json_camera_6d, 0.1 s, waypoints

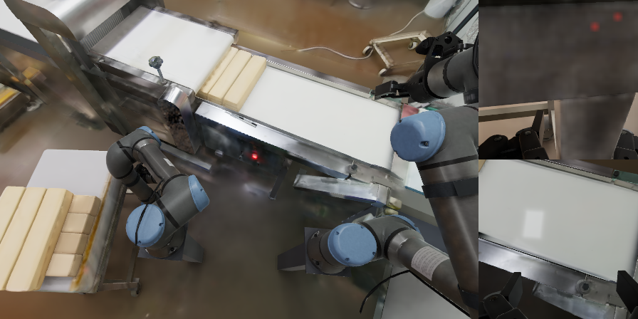R 431 -172 652, 3 -4 100, 99 10 -2, 88. L -661 106 1376, -92 4 38, 15 -88 45, 53. Camera 920, 2 -46 -89
{"right": {"position": [0.431, -0.172, 0.652], "rotation": [0.098, -0.994, -0.044, 0.995, 0.099, -0.022], "gripper": 0.088}, "left": {"position": [-0.661, 0.106, 1.376], "rotation": [-0.353, -0.476, -0.805, 0.150, -0.878, 0.454], "gripper": 0.053}}

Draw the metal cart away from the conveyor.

{"right": {"position": [0.431, -0.172, 0.652], "rotation": [0.098, -0.994, -0.044, 0.995, 0.099, -0.022], "gripper": 0.088}, "left": {"position": [-0.672, 0.109, 1.372], "rotation": [-0.345, -0.481, -0.806, 0.167, -0.876, 0.452], "gripper": 0.052}}
